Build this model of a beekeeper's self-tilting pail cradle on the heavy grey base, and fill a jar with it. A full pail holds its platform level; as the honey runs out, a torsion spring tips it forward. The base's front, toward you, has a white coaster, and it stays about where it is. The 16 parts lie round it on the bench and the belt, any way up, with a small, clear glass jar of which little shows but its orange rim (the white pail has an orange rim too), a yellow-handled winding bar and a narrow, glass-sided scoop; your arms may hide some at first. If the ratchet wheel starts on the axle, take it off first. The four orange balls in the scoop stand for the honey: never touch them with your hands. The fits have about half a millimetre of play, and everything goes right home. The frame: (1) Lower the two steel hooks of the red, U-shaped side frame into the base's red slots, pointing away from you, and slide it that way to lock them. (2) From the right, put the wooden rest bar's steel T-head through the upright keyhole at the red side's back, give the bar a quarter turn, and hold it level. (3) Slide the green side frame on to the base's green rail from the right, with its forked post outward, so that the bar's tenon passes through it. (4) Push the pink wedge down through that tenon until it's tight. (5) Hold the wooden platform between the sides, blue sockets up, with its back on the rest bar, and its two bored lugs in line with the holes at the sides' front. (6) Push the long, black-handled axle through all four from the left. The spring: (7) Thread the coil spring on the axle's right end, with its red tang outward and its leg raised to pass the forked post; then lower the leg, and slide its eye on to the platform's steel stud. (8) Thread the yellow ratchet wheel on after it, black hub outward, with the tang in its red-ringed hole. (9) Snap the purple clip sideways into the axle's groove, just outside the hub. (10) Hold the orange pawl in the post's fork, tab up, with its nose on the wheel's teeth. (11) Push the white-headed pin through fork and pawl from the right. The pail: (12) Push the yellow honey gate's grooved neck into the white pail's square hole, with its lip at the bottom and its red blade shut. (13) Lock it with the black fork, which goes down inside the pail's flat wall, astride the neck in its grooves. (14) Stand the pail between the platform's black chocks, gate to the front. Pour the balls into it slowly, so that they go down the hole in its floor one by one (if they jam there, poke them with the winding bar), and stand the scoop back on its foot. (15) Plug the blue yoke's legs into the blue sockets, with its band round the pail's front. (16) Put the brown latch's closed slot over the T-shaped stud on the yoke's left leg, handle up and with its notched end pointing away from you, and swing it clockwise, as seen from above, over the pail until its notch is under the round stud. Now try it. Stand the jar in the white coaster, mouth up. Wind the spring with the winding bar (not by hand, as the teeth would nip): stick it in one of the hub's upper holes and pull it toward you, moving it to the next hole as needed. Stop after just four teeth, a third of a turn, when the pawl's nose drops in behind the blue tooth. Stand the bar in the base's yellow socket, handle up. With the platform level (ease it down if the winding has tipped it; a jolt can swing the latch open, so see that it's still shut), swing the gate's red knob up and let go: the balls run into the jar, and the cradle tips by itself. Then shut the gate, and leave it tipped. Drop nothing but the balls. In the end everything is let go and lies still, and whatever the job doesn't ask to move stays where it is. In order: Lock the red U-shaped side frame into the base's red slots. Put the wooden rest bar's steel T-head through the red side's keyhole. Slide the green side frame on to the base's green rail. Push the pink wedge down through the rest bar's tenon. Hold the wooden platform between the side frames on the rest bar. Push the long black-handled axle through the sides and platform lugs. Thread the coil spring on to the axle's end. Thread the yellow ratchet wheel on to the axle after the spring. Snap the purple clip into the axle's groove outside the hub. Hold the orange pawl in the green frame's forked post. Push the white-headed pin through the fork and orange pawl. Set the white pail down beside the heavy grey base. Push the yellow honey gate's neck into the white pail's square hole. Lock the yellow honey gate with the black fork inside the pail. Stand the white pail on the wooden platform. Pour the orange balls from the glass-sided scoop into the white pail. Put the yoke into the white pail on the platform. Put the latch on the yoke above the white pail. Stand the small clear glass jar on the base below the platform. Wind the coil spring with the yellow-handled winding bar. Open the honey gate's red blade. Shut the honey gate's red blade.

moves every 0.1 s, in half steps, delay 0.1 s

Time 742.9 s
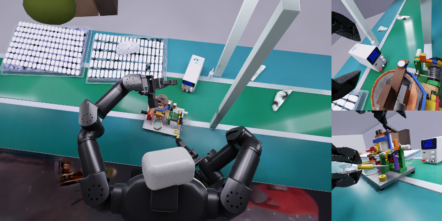C570 R513826321444533576501592461013e591737298 L508795398563570534424564509076e419728313

R481494477430558557490e561516445
R478474489433562564490e563514438
R478452505439562567490e561510435
R485436523449558567490e558502435
R495424538461552563490e552496440
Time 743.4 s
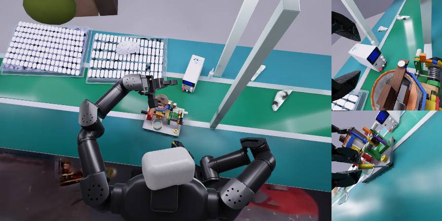C570 R509822318460554574434539436013e605740285 L508795398563570534424564509076e419728313

R506426542472544554490e543494448
R512438537481534541490e531492459
R510462522490520523490e518496475
R505484509496508508490e507498489
hold
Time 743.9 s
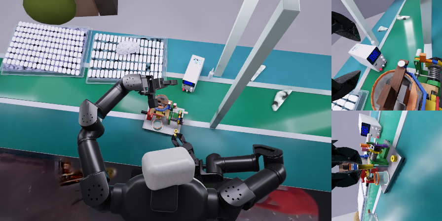C570 R510808326463555575410500456013e614739274 L508795398563570534424564509076e419728313

hold
hold
hold
R501512517500504503490e494508502
R508536555502516506490e479528509
R515554586503526507490e464546516
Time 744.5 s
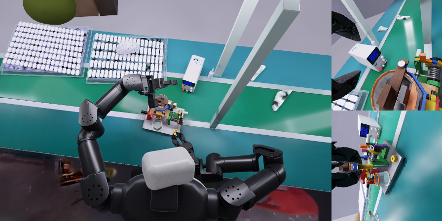C570 R511809329465554576409498459013e613740274 L508795398563570534424564509076e419728313

R514548571502522506490e469540512
R506524533500510503490e484520505
R501506507
hold
hold
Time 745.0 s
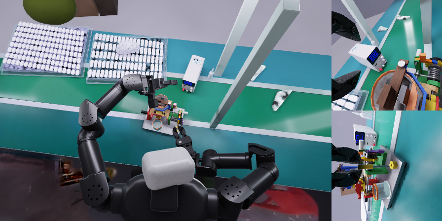C570 R513816339472553580405495470013e608746276 L508795398563570534424564509076e419728313

hold
R500502503502500499490
R501502504502502496490
R503506503
R498508501
R500510500
R498506501
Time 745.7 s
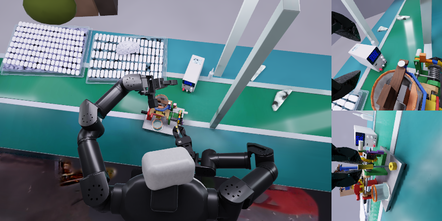C570 R513817340474552581404497471013e608747277 L508795398563570534424564509076e419728313

hold
hold
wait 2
R499504498
R499508498
R499508498
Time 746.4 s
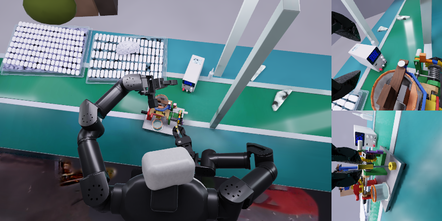C570 R513818340474552581404497471013e607747277 L508795398563570534424564509076e419728313

R500508500
R500508500
R500506497
R500506497
R499508498
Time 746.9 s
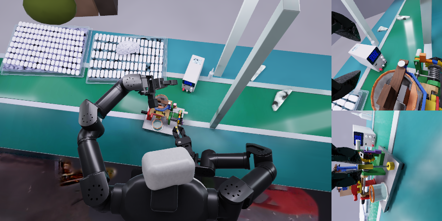C570 R513819340474552581404497471013e607748277 L508795398563570534424564509076e419728313

R500508500
R499508498
R499508498
R499506498
hold
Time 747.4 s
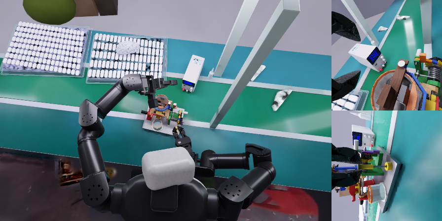C570 R513821340474552581404497471013e606749277 L508795398563570534424564509076e419728313

hold
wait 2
R499504498
R499506498
R499508498
R499506498
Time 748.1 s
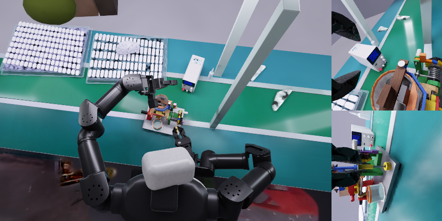C570 R513822340474552581404497471013e606749277 L508795398563570534424564509076e419728313

R499506498
R500506500
R500508500
R499506498
hold
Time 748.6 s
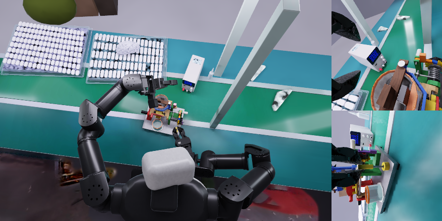C570 R513824340474552581404497471013e606750276 L508795398563570534424564509076e419728313

hold
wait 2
R500500500500500500514
R500500500500500500509
R500500500500500500507
hold
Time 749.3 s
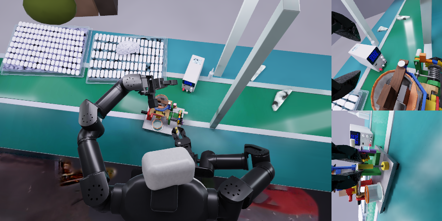C570 R513824340474552581404497471020e606750276 L508795398563570534424564509076e419728313

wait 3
R502490496
R504478489
R507472487
R507472487
R507474487
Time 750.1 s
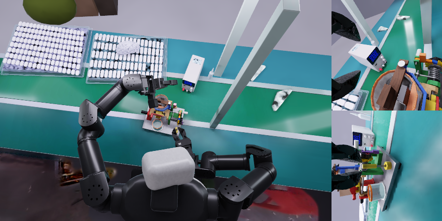C570 R514820338474552581404497471020e607748276 L508795398563570534424564509076e419728313

R507476489
R505488496
R503496500
hold
hold
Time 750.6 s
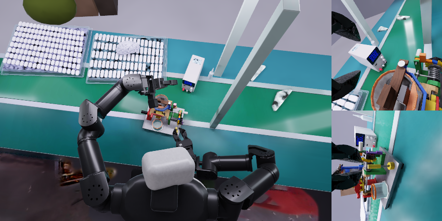C570 R514816336474552581404497471020e609747275 L508795398563570534424564509076e418728313

L493498503503500500500e492498499
L466496509510500502500e471490493
L430492515518500506500e443480484
L396490512523500510500e418470471
L381488499526500510500e402464458
L374488478525502508500e392462443
